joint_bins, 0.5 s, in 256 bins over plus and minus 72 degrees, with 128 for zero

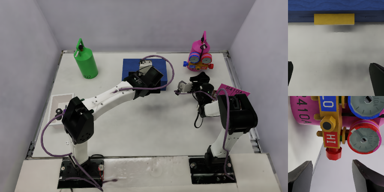R joints 3 103 32 59 1 -89, 455 -318 109, 98 4 -21, 21 -3 98, 47. L joints -51 107 93 -41 -34 -37, 357 3 165, 74 -1 -67, -2 -100 0, 92. Camera -173 20 939, 52 -1 -85, -2 -100 0

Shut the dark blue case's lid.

done
